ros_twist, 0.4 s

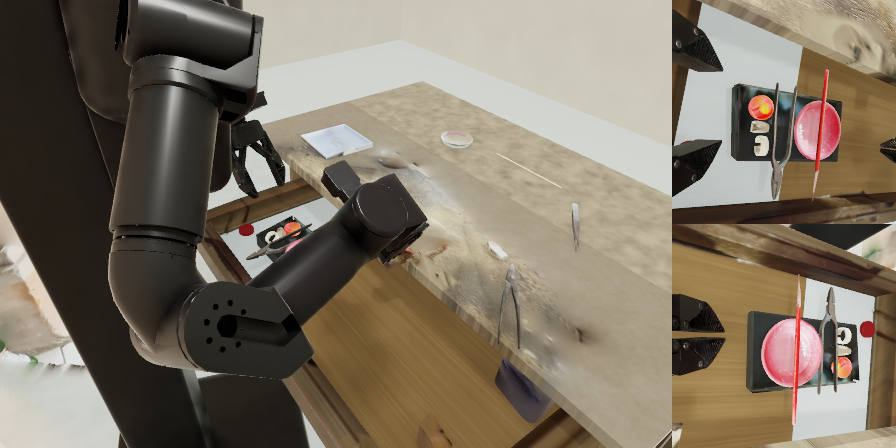R 189 -138 -17, -23 45 -86, 90 44 0, 4. L 97 167 -14, 29 -51 -81, -87 -49 -1, 68. Camera 34 -772 603, 18 77 -61, 97 -23 0

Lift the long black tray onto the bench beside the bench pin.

right_twist: {linear: {x: 0.013, y: 0.020, z: 0.001}, angular: {x: 0.00, y: 0.00, z: 0.00}}
right_gripper: {position: 0.000}
left_twist: {linear: {x: -0.011, y: -0.011, z: -0.014}, angular: {x: 0.00, y: 0.00, z: 0.00}}
left_gripper: {position: 0.069}
